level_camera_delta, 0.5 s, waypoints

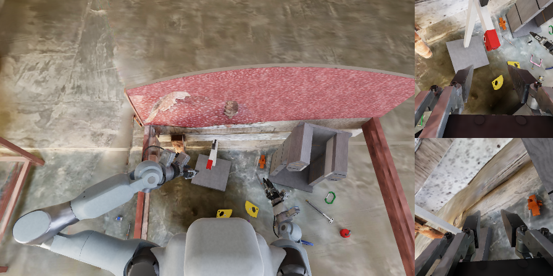R 327 1327 333, -26 26 93, 78 63 4, 30. L -62 1059 315, 47 83 31, 81 -27 -52, 48. Camera 1549, 0 91 40, 100 0 0

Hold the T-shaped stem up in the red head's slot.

R623564502459548528499 L489494500499502498501
